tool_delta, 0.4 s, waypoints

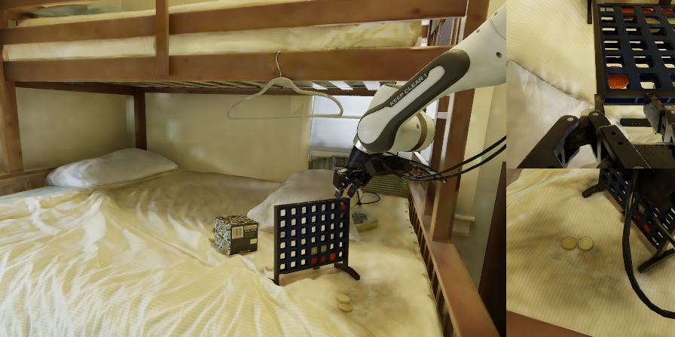R 288 248 915, -19 90 40, -90 1 -44, 45. Camera 572, 1 19 98, 100 -4 0

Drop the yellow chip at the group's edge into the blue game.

R501499500499499500502
